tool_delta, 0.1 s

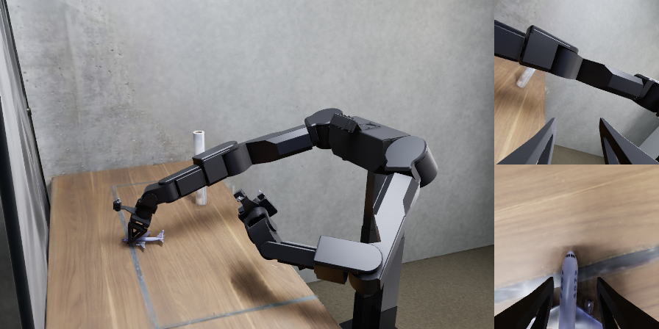R -397 827 1539, -44 89 -5, -8 2 100, 44. L 20 622 1411, -13 -19 97, 80 -60 -1, 45. Base. Camera 852, 0 34 94, 100 0 0

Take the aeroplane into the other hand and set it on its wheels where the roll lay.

R494503503498499501501 L500500500500500500501 B500500500
